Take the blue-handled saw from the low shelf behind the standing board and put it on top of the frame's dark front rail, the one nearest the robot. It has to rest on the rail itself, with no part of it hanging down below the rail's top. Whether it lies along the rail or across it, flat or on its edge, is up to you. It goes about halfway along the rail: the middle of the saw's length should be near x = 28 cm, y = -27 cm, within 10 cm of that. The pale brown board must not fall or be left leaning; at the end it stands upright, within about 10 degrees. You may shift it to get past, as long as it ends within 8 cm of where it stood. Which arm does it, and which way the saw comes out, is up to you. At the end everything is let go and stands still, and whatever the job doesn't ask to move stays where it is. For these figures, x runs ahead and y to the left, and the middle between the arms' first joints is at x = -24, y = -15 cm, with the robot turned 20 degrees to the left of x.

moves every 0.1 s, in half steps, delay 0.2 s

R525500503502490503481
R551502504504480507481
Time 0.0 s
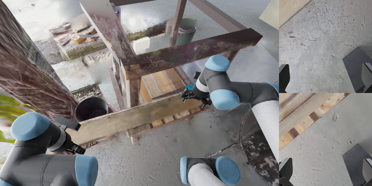C556 R575663343501600499594499467084 L429662284500600501595500468085

R585506509507468512483
R599512513510462513500
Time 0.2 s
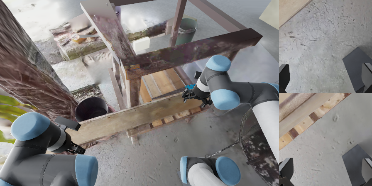C556 R579663343499600500596501471068 L429662284500600501595500468085

R616522521512456516500
R623530526513452518500
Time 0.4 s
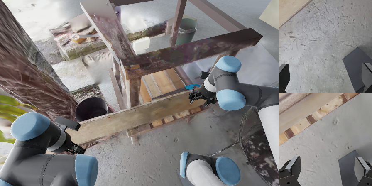C556 R587664345495600503598505482066 L429662284500600501595500468085

R626536531513450518500
R627538533513450518500
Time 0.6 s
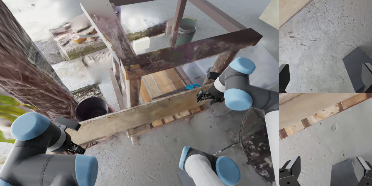C556 R601666348488599506599512501066 L429662284500600501595500468085

R624542535516450518500
R622544536516452518500
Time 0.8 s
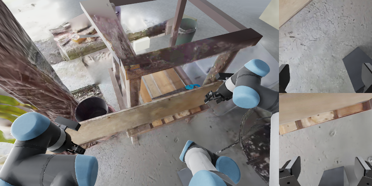C556 R612670351482598508597517518066 L429662284500600501595500468085

R617546539517452520500
R613546544516452518500
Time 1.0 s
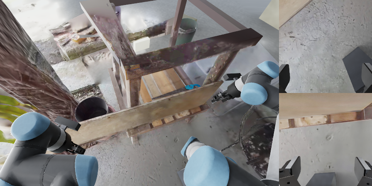C556 R623673354475596510592521533066 L429662284500600501595500468085

R604548552516450518500
R596550559518450517500
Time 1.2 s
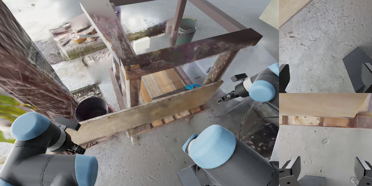C556 R631676357469595511587523544066 L429662284500600501595500468085

R582554570518450517500
R573556578518450517500
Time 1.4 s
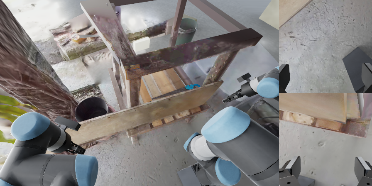C556 R640680362463592510577525559066 L429662284500600501595500468085

R548558590516452518500
R531560598516450518500
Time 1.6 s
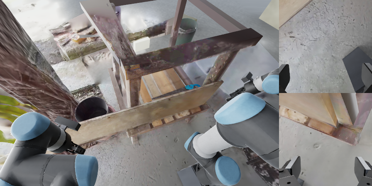C556 R647685369457590509566525571066 L429662284500600501595500468085

R499564610518450517500
R480564617518450517500
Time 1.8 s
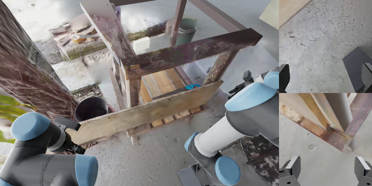C556 R651692380449586506549523584066 L429662284500600501595500468085

R456564620517454516500
R449562620517454516500
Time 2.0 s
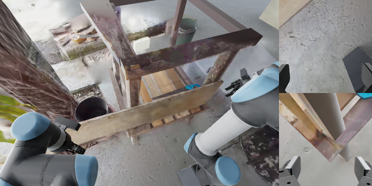C556 R649696388446584503538521590066 L429662284500600501595500468085

R436562614517456516500
R430562612517456516500
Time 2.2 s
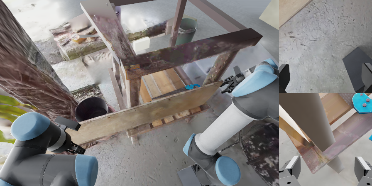C556 R645701399442581500524518595066 L429662284500600501595500468085

R422562603515458514500
R418562596515460514500
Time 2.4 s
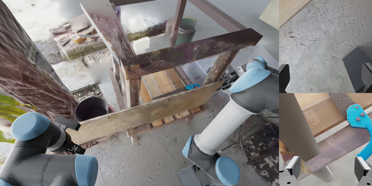C556 R640706409438579496510513599066 L429662284500600501595500468085

R422554580513466513500
R427550568512470512500
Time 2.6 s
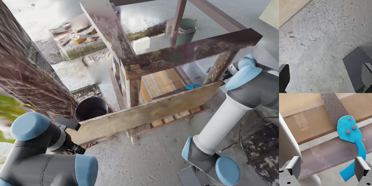C556 R631713420436576491494507600066 L429662284500600501595500468085

R441538550510476508500
R448532538507480508500
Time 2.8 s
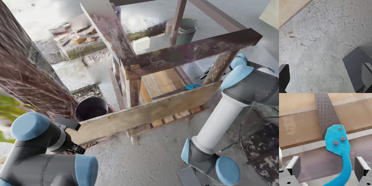C556 R626716425434575489487504599066 L429662284500600501595500468085

R470518520503490505500
R485512507
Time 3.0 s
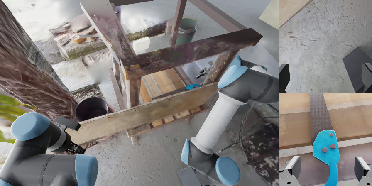C556 R622718429434574487480500598066 L429662284500600501595500468085

R496506498
R498504497
